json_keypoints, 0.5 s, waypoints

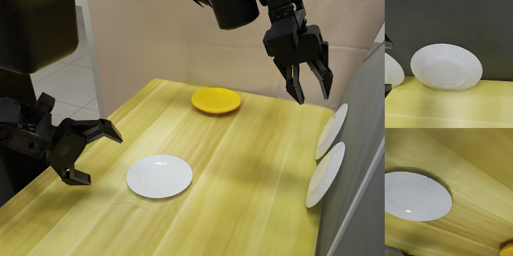R 176 -81 73, 58 50 -64, 48 42 77, 107. L 525 105 210, 42 2 -91, -91 -3 -42, 39. Camera 543 -541 524, -32 77 -55, 92 38 0
{"right": {"points": [106.2, -141.4, 149.5, 145.6, -107.8, 24.1, 206.9, -55.0, 121.5]}, "left": {"points": [474.3, 102.7, 318.6, 498.1, 103.9, 197.4, 551.6, 105.6, 222.2]}}

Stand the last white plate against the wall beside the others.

{"right": {"points": [108.5, -135.4, 106.3, 171.8, -80.8, 17.2, 192.3, -63.1, 54.5]}, "left": {"points": [474.4, 102.6, 318.7, 497.6, 103.7, 197.2, 552.3, 105.5, 222.6]}}
